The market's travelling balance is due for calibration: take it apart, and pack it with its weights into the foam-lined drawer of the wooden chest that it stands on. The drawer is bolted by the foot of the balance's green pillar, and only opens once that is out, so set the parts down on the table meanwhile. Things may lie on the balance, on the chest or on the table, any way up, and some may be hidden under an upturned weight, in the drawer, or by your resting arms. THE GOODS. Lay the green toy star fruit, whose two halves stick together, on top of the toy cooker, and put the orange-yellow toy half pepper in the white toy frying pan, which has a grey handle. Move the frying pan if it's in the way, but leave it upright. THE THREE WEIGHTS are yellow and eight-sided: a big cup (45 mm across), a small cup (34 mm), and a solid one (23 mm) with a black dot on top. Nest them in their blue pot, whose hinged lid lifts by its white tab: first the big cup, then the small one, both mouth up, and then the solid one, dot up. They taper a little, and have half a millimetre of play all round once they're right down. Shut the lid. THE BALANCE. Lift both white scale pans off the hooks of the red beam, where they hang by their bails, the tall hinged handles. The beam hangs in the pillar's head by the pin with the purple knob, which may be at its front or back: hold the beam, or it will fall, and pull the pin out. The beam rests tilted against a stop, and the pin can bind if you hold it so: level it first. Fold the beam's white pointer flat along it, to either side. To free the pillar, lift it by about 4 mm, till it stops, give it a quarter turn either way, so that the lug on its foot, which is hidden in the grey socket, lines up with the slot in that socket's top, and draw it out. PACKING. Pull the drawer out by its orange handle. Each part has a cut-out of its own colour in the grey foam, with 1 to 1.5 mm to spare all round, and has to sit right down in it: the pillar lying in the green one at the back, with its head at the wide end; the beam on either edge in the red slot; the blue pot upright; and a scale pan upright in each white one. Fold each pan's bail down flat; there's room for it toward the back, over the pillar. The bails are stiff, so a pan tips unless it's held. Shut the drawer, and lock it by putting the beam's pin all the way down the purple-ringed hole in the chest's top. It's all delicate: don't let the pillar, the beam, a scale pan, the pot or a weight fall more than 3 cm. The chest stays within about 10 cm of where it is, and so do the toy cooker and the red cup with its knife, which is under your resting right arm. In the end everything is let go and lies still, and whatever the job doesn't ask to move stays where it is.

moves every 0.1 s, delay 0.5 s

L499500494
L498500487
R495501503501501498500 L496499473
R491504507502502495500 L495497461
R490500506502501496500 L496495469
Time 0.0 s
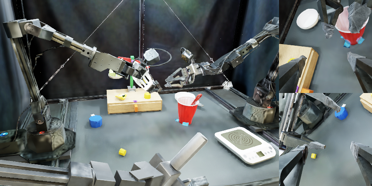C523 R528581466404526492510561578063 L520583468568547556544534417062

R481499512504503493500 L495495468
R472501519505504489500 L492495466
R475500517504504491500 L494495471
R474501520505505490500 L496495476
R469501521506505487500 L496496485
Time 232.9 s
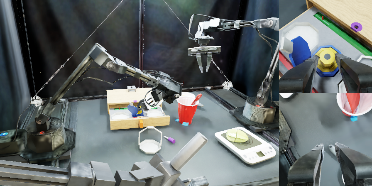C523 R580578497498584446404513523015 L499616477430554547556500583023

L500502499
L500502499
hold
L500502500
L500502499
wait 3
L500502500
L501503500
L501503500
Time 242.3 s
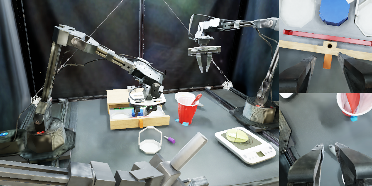C523 R580578497498584446404513523015 L503614453479585549596507529031

L500505505
L499505507
L498506507
L498506506
L498508506
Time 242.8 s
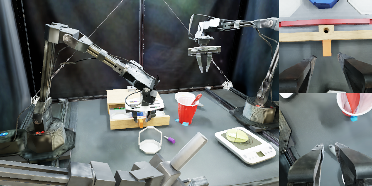C523 R580578497498584446404513523015 L504619450491587549599501516031

L498509505
L498508504
L498504504
L498502502
L499501501
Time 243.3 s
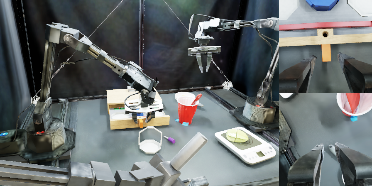C523 R580578497498584446404513523015 L504621452493587549599500515031

L499501501
L498501501
hold
hold
hold
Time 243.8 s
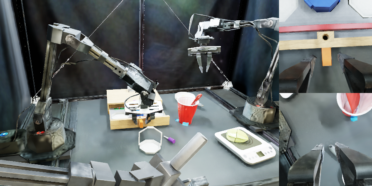C523 R580578497498584446404513523015 L504623453492587549599500515031

hold
L500500501500499501474
L499501500500500501474
L501500500500500500486
L501499500500500500493
L501499500500500500493
L501500500500500500493
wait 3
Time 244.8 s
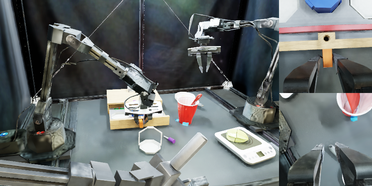C523 R580578497498584446404513523015 L503623453491587549599501516014

hold
L501499497
L501500495
L502500492
L502499490
L502499489
L503499487
L503500486
L502500489
L502500491
L501500493
L501500494
L501500494
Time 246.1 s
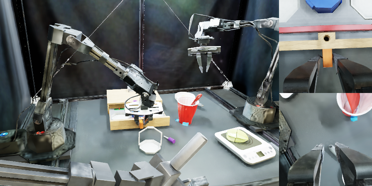C523 R580578497498584446404513523015 L504623451491586550599501516014

L502499494
L502500494
L501500496
L501500497
L501499499
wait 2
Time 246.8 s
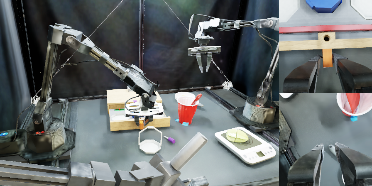C523 R580578497498584446404513523015 L504623450491586550599501516014

L501499499499500499517
L501500499499500499517
L500499500500500499512
L499498505
L498499505
L498499504
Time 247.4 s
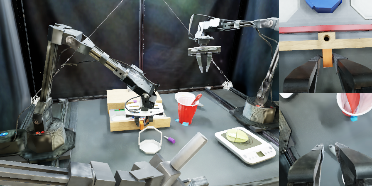C523 R580578497498584446404513523015 L504623449491587549599501517017

L498499504
L498499503
L499499502
L499496499
L500492497
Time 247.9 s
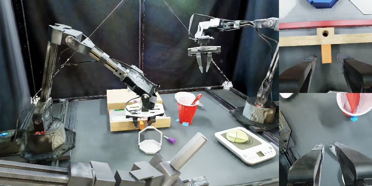C523 R580578497498584446404513523015 L505623448492587549599500515029

L502484491501500501500
L504479485
L511471476506502501500
L516468469510504502500
L521465460515505503500
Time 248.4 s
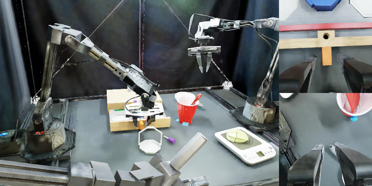C523 R580578497498584446404513523015 L504622449491587549599500517029

L523467455518506505500
L522476455518506505500
L520483457517505503500
L519488462515504502500
L518496462514505501500
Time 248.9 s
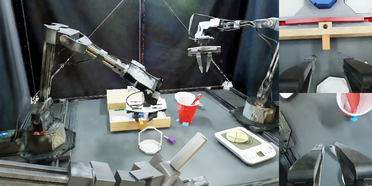C523 R580578497498584446404513523015 L507611440489581558599502515029

L518502460514505500500
L517505460513506499500
L515510465513505498500
L513513471512505498500
L511513477510504498500
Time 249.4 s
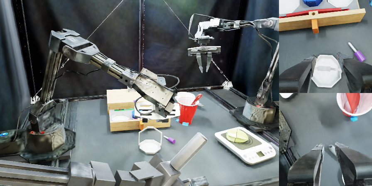C523 R580578497498584446404513523015 L515603423490564576600505509029

L509510483507503498500
L507509491506502498500
L505510497505502499500
L504510500504502499500
L504510500503502500500
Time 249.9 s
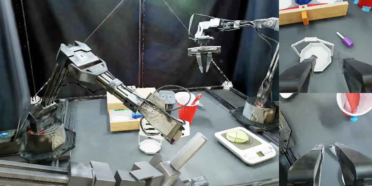C523 R580578497498584446404513523015 L520606411497549587600502502029

L502508501
L500508505
L500508506
L500505504
L500504504
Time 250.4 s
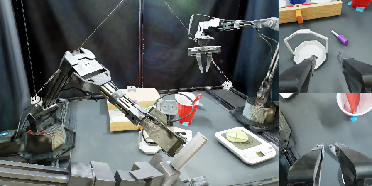C523 R580578497498584446404513523015 L522609410500544590600500500029

L499503502
L499503500
L499502500
hold
hold
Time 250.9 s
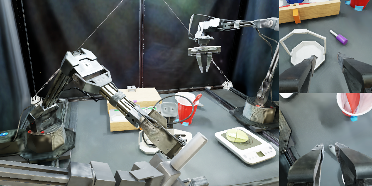C523 R580578497498584446404513523015 L523611411501543590600500499029

L499502500
L500502500
hold
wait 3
L500502504500500499494
L500504510500499500494
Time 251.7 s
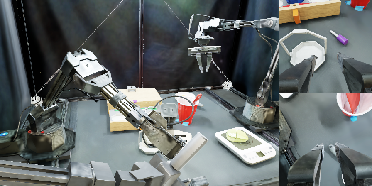C523 R580578497498584446404513523015 L523612411501543590600501499029

L501506515
L502506519
L502505517
L501504514
L501502511
L501501508
L501501509
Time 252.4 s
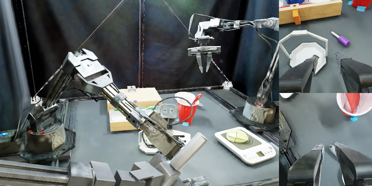C523 R580578497498584446404513523015 L522614415500542591600501500024

L502500509
L502499509
L501498506
L501497503
L501496501
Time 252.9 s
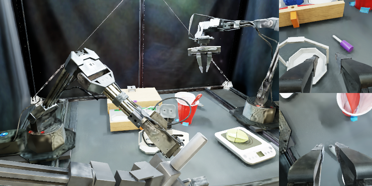C523 R580578497498584446404513523015 L522616420500542591600502500024

L501496501
L502496500
L501496500
L501496500
L501496500
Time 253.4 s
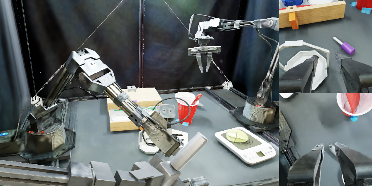C523 R580578497498584446404513523015 L522617422500542591600502500024

L501496500
L501497501
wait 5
L500500500501500499476
L500500500500500500476
L499500500500500500489
hold
hold
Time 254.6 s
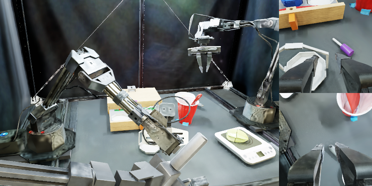C523 R580578497498584446404513523015 L523616422500542591600501500024

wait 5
L500496500
L500491499
L500481499
L499473500
L494468509501499501497
L489468518502497502497
L483475530503496502497
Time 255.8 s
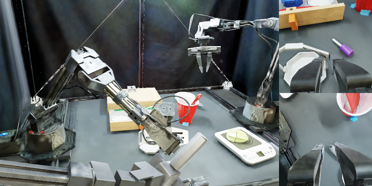C523 R580578497498584446404513523015 L523615422500543591600500500003

L480482536503495502497
L479487537503496502497
L486492525502497502497
L486495525
L484496529501498501497
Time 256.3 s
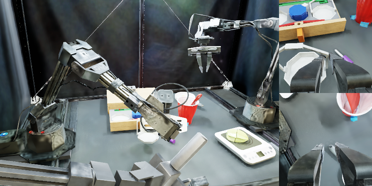C523 R580578497498584446404513523015 L519603426497541591600501503003

L480495535501497501497
L485497529501497501497
L485498528501498501497
L483499530501498501497
L480498534500498500497
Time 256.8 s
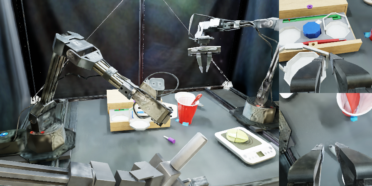C523 R580578497498584446404513523015 L511599439493540592600502507003

L484499528
L484500527500498500497
L483502530499498500497
L479502535
L484502527
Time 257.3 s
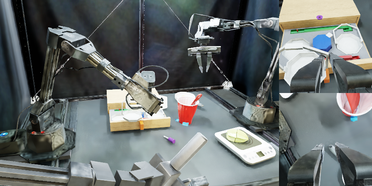C523 R580578497498584446404513523015 L503597452489540591599502512003

L487507523500499501497
L489512520499499501497
L488514521
L491511516
L496513509
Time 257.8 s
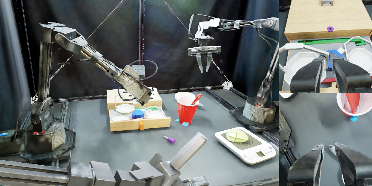C523 R580578497498584446404513523015 L494596465486541590599500516003

L499515505
L499519503
L498519503500500503497
L498518503500500504497
L499515502500500504497
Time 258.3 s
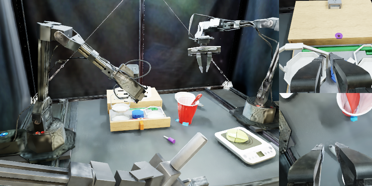C523 R580578497498584446404513523015 L490599472485543589599499517003

L499515502501500504497
L499517501501500504497
L499518501500500504497
L498515501500501504497
L499512501500501504497
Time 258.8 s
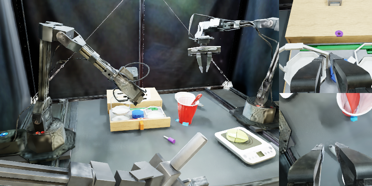C523 R580578497498584446404513523015 L490602472486543589599498517003

L498510502500500504497
L498510501500500504497
L499509501501500504497
L499509501501500504497
L499507501
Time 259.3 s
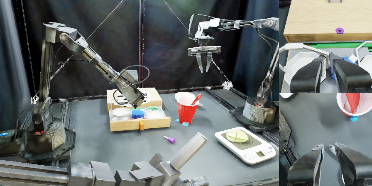C523 R580578497498584446404513523015 L490605472486543589599498516003

L499503501
hold
hold
hold
hold
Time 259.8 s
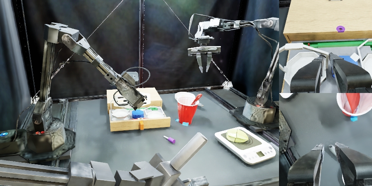C523 R580578497498584446404513523015 L490607472485542589599501516003

hold
L501503500
L500507500499500499497
L499511501
L499514501
L498515501499500500497
L499514501498500500497
L499510502492501499497
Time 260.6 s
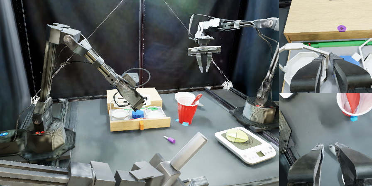C523 R580578497498584446404513523015 L490608473485542589599501517003

L498508505486501498497
L498505506480500497498
L497504507477499495498
L498505507475499495498
L498506506475498495498
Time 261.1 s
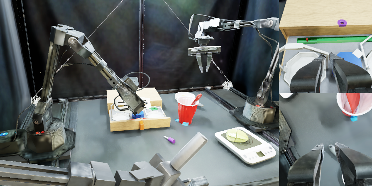C523 R580578497498584446404513523015 L490613474485545588599500517003

L498506506475498495498
L498507505475498495498
L499507504475498495498
L498507504475497495498
L499507504476497494498
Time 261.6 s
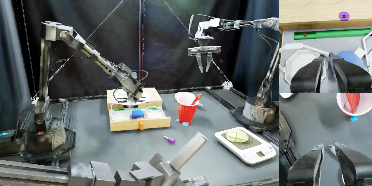C523 R580578497498584446404513523015 L490614477489570571599501515003

L499507503476498494498
L501508503476498495498
L502508503476498495498
L502508503476498495498
L502508502476499495498
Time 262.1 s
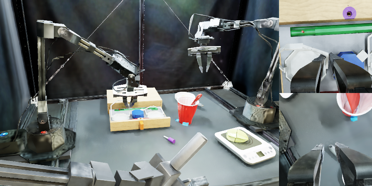C523 R580578497498584446404513523015 L489617480493591542599501515003

L502508502476499495498
L503508501476499495498
L503505500484499497498
L503505499485499497498
L503506499482499496498
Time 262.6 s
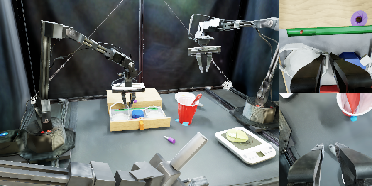C523 R580578497498584446404513523015 L488620482498600508599501516003

L503505499485499497498
L503504499488500497498
L503503500490500497498
L503502501493500498498
L503501500497500498498
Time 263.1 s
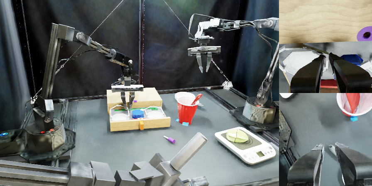C523 R580578497498584446404513523015 L488623483502598480599501516003

L504499500
L503500500
L503499500
L503499499
L503499499
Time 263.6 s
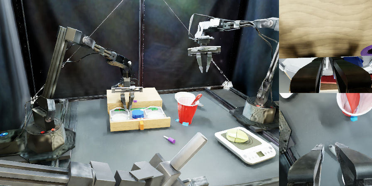C523 R580578497498584446404513523015 L488624483504594467599501516003

L502500500
L502500499
hold
hold
hold
hold
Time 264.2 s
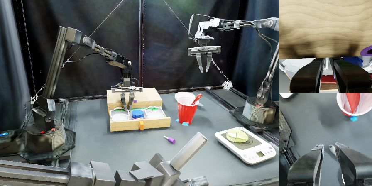C523 R580578497498584446404513523015 L488624483505594467599500516003

R495502494501498500519 L501499500500500500514
R491504488503496500519 L501499501500500500513
R482507478506492501512 L501500500500500500509
R476509471508489502500
R478508471508489502500
R477509471508490502500 L500495501
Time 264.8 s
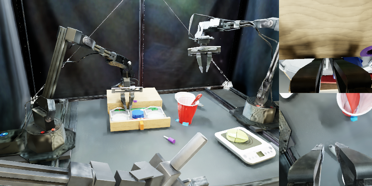C523 R579578497498584446404513523022 L488624483506594466599500517005

R476510471508490502500 L500493501
R473511468509489503500 L501491502
R481506479506492502500 L501491503
R481506478507492503500 L502485505502500499500
R478508476508492503500 L503480506503500499500
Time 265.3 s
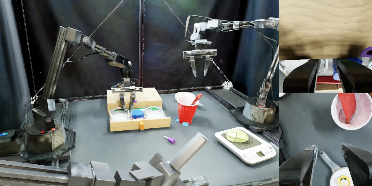C523 R571581487503590456401509511034 L488624483506594466599500517014

R473510469509490504500 L502475507504500499500
R481506476506492503500 L502478507504500499500
R482507477506492504500 L503480502508501499500
R480509476508492504500 L504482498511503499500
R477513467509490505500 L504481494513504500500
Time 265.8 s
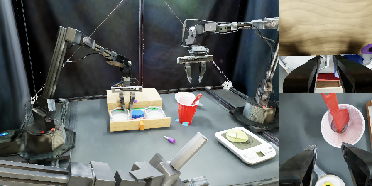C523 R563586476506594466400506499034 L488622482504594465599502516014

R484508475506492504500 L503486494508503500500
R484509476507492504500 L502489490510503500500
R482511475508492504500 L501492486513503501500
R480514466509489505500 L503490482516504501500
R485508474506491504500 L503493486511504500500
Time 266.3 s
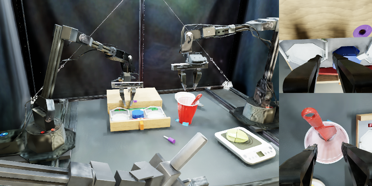C523 R555591464506597477401503485034 L489616482503597474599501514014

R486509475506492504500 L502493486512504500500
R483511474508492505500 L500494484514504501500
R482515467509490506500 L503493479516506501500
R482517462509487507500 L504494474516508500500
R482517463510487507500 L503495474517507500500
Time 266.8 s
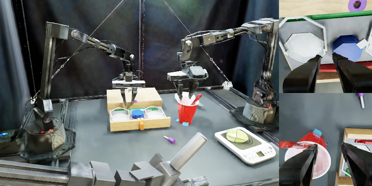C523 R549596453505599488404501472034 L490614475500599489600501508014

R483516468509489507500 L502495478516506499500
R484518469509488507500 L502495475518508499500
R483521470510488507500 L502496472520509499500
R486515477507491506500 L502496478516508499500
R489516484505493505500 L502498478516508499500
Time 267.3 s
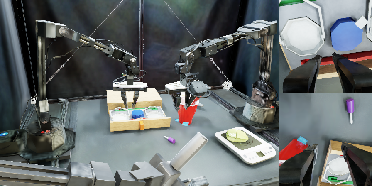C523 R544604441500600501409501458034 L491613466498599510600501503014

R488520490504494505500 L501499477519508498500
R490519494503496504500 L502502474521510498500
R494515497501498503500 L503506475521512498500
R497507498 L501515486515509499500
R499502499 L500524494511506500500
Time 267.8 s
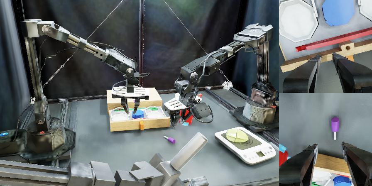C523 R539614431493599513416501445034 L493612455502594533600500494014

L497528507506503501500
L496526515503502501500
R499498500 L494517527
R500498499 L493511536
L490506543
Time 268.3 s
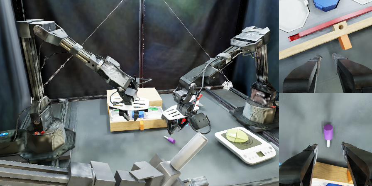C523 R536620430490598515418500443034 L494616445510583554599499483014

R500498499 L489504546502500503500
R500498498 L488503547502500503500
R500498498 L488503546
R500498499 L488503545
R500498499 L489503545
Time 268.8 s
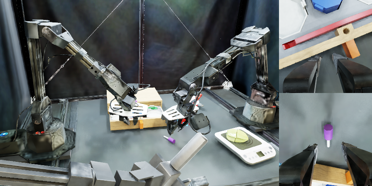C523 R536621431490598515418500443034 L493622454513583555598498481014

L490503544
R499497500 L492501540
R499497500 L494500533
R500498500 L495500528
L497500524
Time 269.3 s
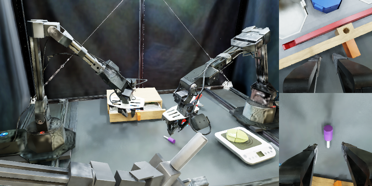C523 R537621430489598515418500443034 L490623471512582556598499481014

L497500523
L497499520
L498499517
L498499515
L498499514
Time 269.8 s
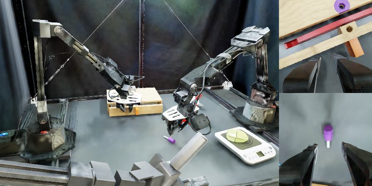C523 R536620430489598515418500443034 L487623483511582556598500481014

L497500515
L498499515
L498499514
L498500511
L499499509
